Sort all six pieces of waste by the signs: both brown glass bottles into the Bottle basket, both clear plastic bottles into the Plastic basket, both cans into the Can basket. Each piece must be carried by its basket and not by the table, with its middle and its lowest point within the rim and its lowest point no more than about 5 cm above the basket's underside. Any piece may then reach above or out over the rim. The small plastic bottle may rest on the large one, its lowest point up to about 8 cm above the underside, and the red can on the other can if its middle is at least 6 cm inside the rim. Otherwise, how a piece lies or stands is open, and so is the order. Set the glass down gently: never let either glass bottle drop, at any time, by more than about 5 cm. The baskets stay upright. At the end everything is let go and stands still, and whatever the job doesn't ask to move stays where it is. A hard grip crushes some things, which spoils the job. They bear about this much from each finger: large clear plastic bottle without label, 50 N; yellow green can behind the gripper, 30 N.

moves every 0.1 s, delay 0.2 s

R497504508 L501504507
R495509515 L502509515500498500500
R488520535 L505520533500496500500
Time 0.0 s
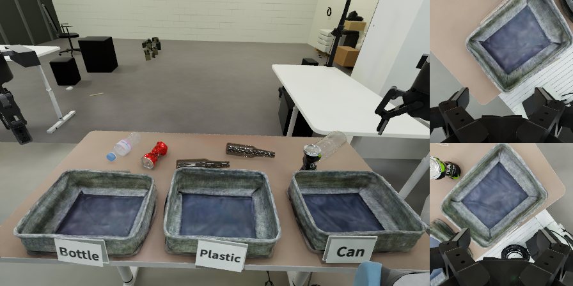C534 R600564348499600501575501434085 L395565348502600500577499437085

R482529551 L507530550500494500500
R475539569 L510541567500493501500
R471546581 L512548579500491501500
R467551588 L513553586500491501500
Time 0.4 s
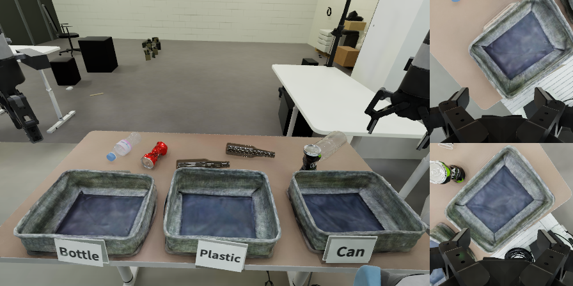C534 R598568355499600501575501434085 L396569355502600500579499439085

R466554592 L513556591499490501500
R466553591 L513558593499490501500
R467552588 L513559594499489501500
R472544573 L513560594500489500500
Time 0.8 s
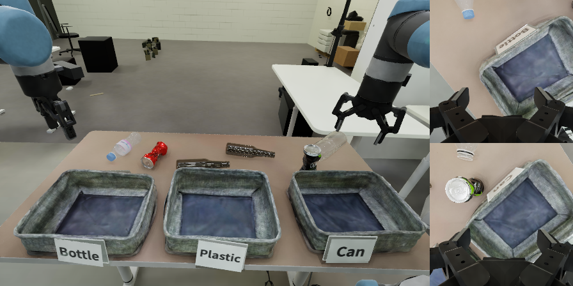C534 R591579376499600501575501434085 L400580375501600500583499444085

R477536559 L513560594500489500500
R484525539 L512560594500489500500
R490516524 L512560594500489501500
R494509512 L512558590500490501500
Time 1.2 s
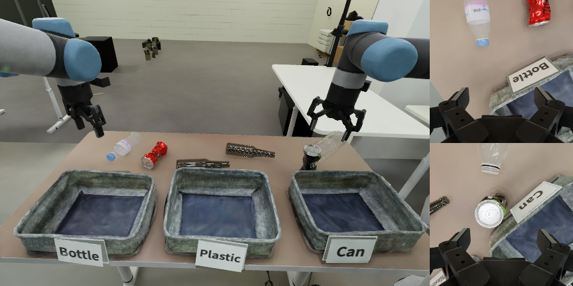C534 R584589394499600501575501434085 L403594398501600500588499452085

R497505506 L512555586500490501500
R498503502 L509546571499492501500
R499502501 L507538557499494501500
L504527538499496500500
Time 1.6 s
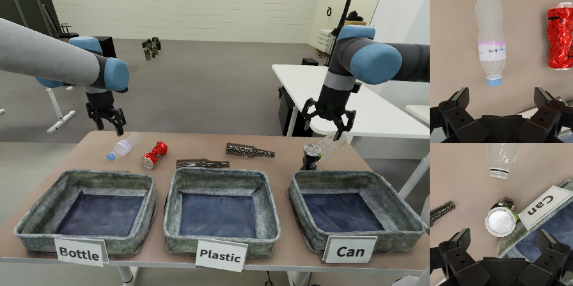C534 R583592399499600501575501434085 L407607419500600500591500459085

L502517522
L500511512
L499506505
L499504502
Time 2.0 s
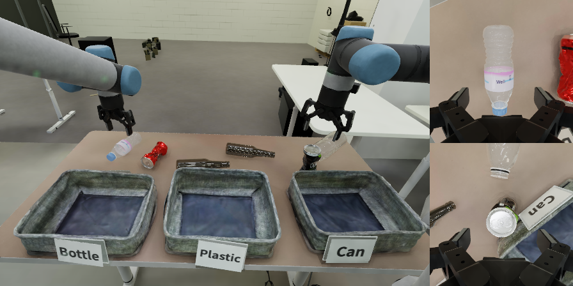C534 R582592399499600501575501434085 L408614430500600500593500463085

L499503501
L499503500
L499502500
hold
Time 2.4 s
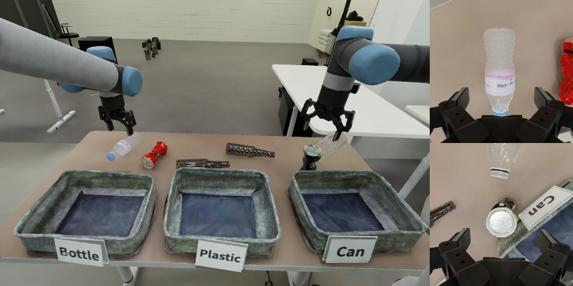C534 R582592399499600501575501434085 L408615431500600500593500463085

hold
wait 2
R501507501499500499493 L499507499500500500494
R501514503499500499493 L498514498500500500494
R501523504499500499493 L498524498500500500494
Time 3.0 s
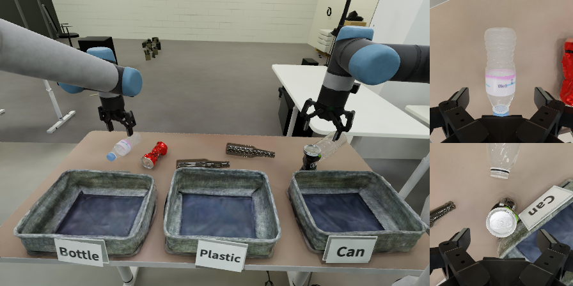C534 R582592399499600501575501434085 L408615431500600500593500464085

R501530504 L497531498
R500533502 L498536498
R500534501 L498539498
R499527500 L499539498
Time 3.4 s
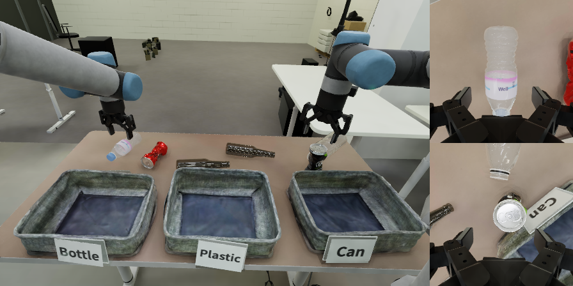C534 R583596400500600500575500434078 L408620431500600500593500464079

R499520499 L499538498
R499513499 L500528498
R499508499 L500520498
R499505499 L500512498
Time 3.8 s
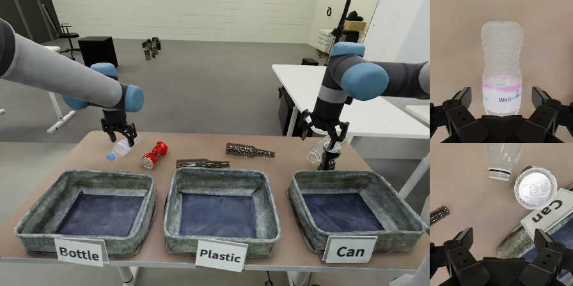C534 R583602400500600500575500434078 L408628431500600500593500464079

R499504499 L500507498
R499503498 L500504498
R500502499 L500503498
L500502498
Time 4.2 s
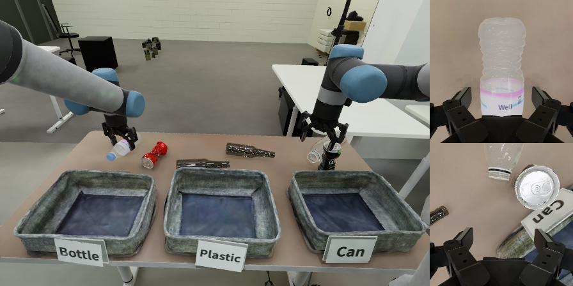C534 R583603400500600500575500434078 L408632431500600500593500464079

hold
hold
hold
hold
